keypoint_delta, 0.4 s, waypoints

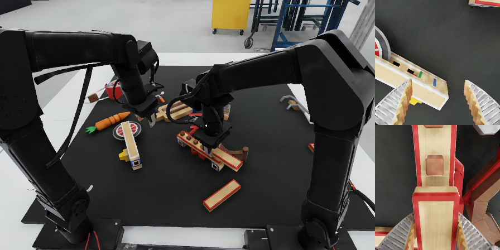R 78 476 432, 9 99 5, 69 -10 72, 31. L -138 403 493, 9 99 13, 80 1 -60, 48. Camera 566, -1 66 76, 100 1 0

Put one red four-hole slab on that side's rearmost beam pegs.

R503522497529496509486502465 L500500500
